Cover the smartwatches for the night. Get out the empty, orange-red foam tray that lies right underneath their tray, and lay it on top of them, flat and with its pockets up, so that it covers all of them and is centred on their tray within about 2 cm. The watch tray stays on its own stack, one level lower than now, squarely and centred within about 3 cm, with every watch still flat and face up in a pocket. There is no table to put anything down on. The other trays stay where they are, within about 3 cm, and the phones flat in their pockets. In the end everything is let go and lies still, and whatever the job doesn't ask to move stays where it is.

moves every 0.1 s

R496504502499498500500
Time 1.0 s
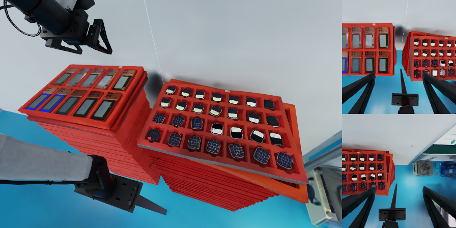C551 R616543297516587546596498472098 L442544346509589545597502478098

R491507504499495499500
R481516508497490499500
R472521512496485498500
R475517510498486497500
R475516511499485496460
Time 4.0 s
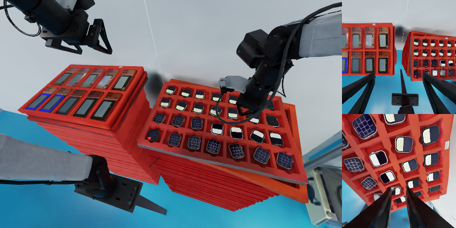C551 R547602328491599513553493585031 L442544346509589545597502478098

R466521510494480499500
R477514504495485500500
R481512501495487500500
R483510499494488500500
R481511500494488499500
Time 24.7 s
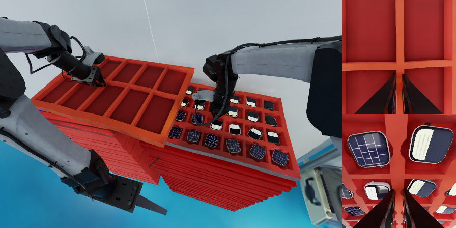C551 R531623340491600500531503595018 L417590368513592538595499470014

R498512501
R498511501
R499508500
R499504500
R500502500
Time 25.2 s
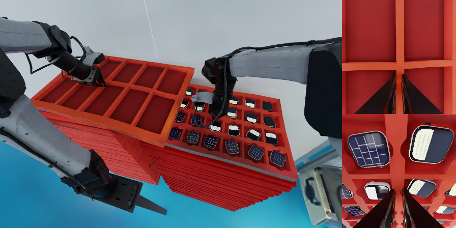C551 R531626340492600501531502595018 L417590368513592538595499470014

R500502499
R500502499
R500502499
R500502498
R500502499
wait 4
R500501499499499500514
R500501499500500500511
R500501499500500500509
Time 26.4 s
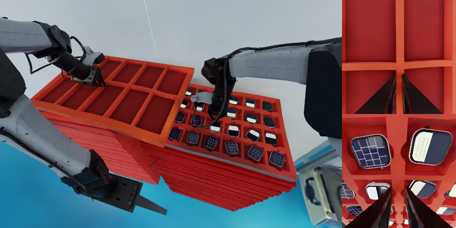C551 R530626340491600501530502595029 L417590368513592538595499470014

R502501500
R503501499
R503501499
R503496499
R504490499
R508477497
R513464496 L500501500
R525461492 L508502498
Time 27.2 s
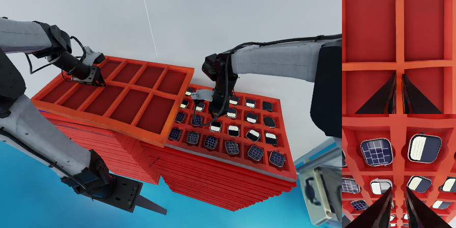C551 R530620340490599503530500595029 L417590368513592538595499470014

R535463489 L516502496
R540474487497500498500 L519503494
R546484482495500497540 L529504491
R546491479494499497540 L533504488
R546492476494498497540 L537504488
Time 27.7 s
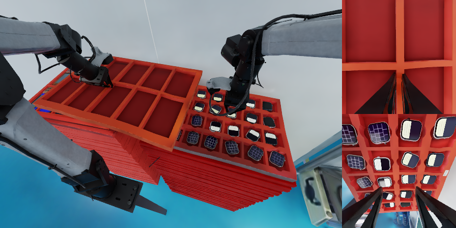C551 R544608338490599505531498595073 L427591366513592537595499467014

R535492481495498497531 L528504491501497499490
R535490483496498498521 L527504492501496499490
R537489481496498498506 L530505492501495500490
R543489477495498498500 L535506489501495500490
R537491480495499498500 L530505491502496500490
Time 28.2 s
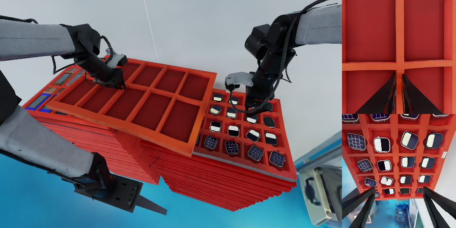C551 R557601334490599506531497595098 L441592362514592536594499466014

R536490481495499499500 L528504492502495500490
R536491479494498499500 L529505493502494500490
R540491476493498499500 L533505492502494500490
R533493478494498499500 L528505492502496500490
R533492477494498499500 L528504493502495500490
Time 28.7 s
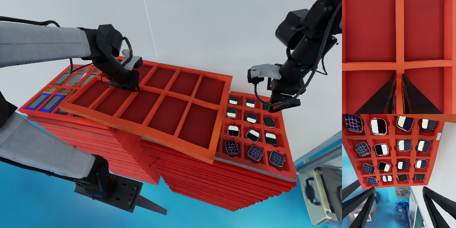C551 R571594331491599507532496595098 L455593358513593535594500465014

R532492476493497500500 L530505493503494500490
R536491475493497500500 L535505492503494500490
R531494477493498500500 L529505493503495499490
R524496479493498500500 L527504494502494499490
R516498481493498501500 L529506495502493500490
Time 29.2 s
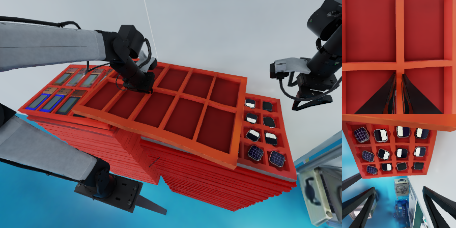C551 R583589327492599507532496595098 L469594354513592536594500466014

R514499482493498501500 L534507494502493500490
R511499484494498501500 L530507496502495500490
R509499486495499501500 L530507499502494500490
R504500488495499501500 L532505501503494500490
R501502489495499501500 L538503502504494500490
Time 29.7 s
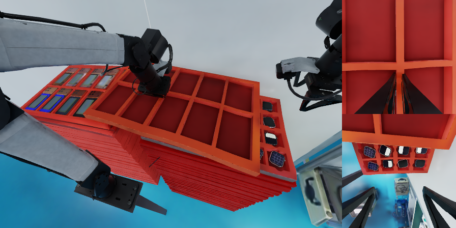C551 R586588326492599506530497595098 L483597349511593534594501466014

R501503490495500501500 L533502501504495499490
R501503490495500501500 L533503501504494499490
R501503490495500501500 L533504501504494499490
R501503491495500501500 L538505501505494500490
R501503493496500501500 L532505501504495499490
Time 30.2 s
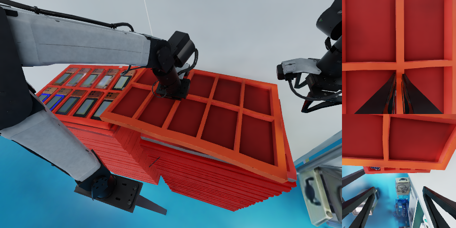C551 R586588324491600503530500596098 L498599346512593534594501465014

R501502496 L531510501504494499490
R500502499 L531515502504494499490
R500502500 L535520503505494500490
R500502501 L530517503505495499490
R500502502 L526521504505495499490
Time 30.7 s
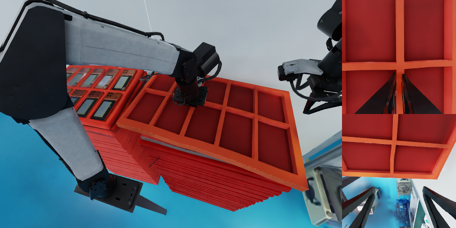C551 R586588323490600501530502596098 L511606342511594534594501466014

R500502502 L520522506505495498490
R500502502 L519524508506495498490
R500502502 L516523508505495499490
R500502502 L514519506505496499490
R500502502 L509512507505497499490
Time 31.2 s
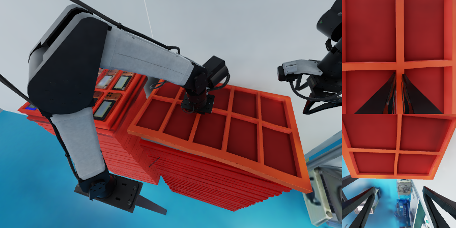C551 R586589323490600500530503596098 L516615341510594534595501468014

L506509508506497498490
L504509509506497498490
R500499502 L503512507505497499490
L500516505504497501490
L497519503503497502490
